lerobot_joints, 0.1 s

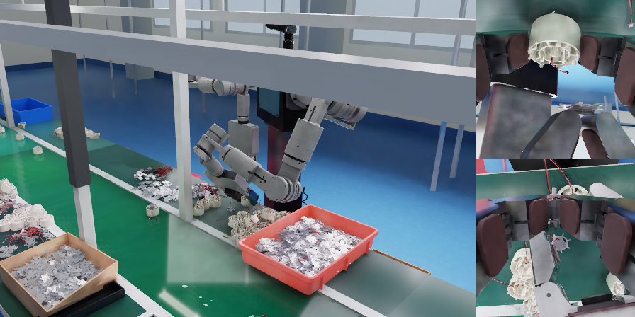R joints -8 109 5 -86 82 96 -97, 203 10 94, 0 1 -100, -34 94 1, 20. L joints -115 -87 144 -98 -70 101 -108, 193 34 22, -58 -40 -71, 57 -82 -1, 48. Camera 857 1739 889, -32 -88 -34, -94 34 0
{"right_j1.pos": -7.9, "right_j2.pos": 109.3, "right_j3.pos": 4.7, "right_j4.pos": -85.9, "right_j5.pos": 81.6, "right_j6.pos": 96.4, "right_j7.pos": -97.3, "right_grip.pos": 19, "left_j1.pos": -115.5, "left_j2.pos": -86.7, "left_j3.pos": 143.7, "left_j4.pos": -98.0, "left_j5.pos": -69.5, "left_j6.pos": 100.9, "left_j7.pos": -108.5, "left_grip.pos": 48}

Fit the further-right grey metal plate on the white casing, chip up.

{"right_j1.pos": -9.9, "right_j2.pos": 111.6, "right_j3.pos": 3.8, "right_j4.pos": -82.5, "right_j5.pos": 80.0, "right_j6.pos": 95.6, "right_j7.pos": -104.5, "right_grip.pos": 19, "left_j1.pos": -115.5, "left_j2.pos": -86.7, "left_j3.pos": 143.7, "left_j4.pos": -98.0, "left_j5.pos": -69.5, "left_j6.pos": 100.9, "left_j7.pos": -108.5, "left_grip.pos": 47}
